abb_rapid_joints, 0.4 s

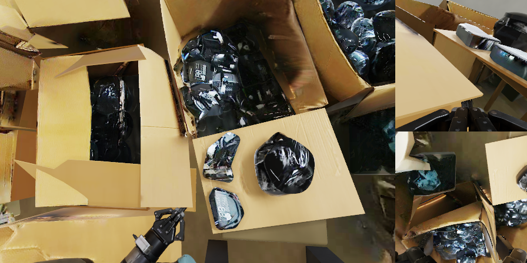R joints 44 -126 111 -96 -70 -40, 378 -285 610, 48 1 -88, 2 100 2, 87. L joints 131 -34 155 -231 -155 232, 279 319 195, 69 -60 -40, -52 -80 29, 1. Camera 454 196 847, 12 12 -99, 1 -99 -12
T_ROB_R: MoveAbsJ [44.1,-126.4,111.4,-96.2,-69.7,-40.1], vmax, fine, tool0;
T_ROB_R: g_MoveTo 87.0;
T_ROB_L: MoveAbsJ [131.1,-33.7,155.3,-230.6,-155.1,231.8], vmax, fine, tool0;
T_ROB_L: g_MoveTo 0.7;

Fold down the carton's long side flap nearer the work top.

T_ROB_L: MoveAbsJ [132.8,-37.5,157.5,-237.4,-156.4,211.4], vmax, fine, tool0;
T_ROB_L: g_MoveTo 0.4;
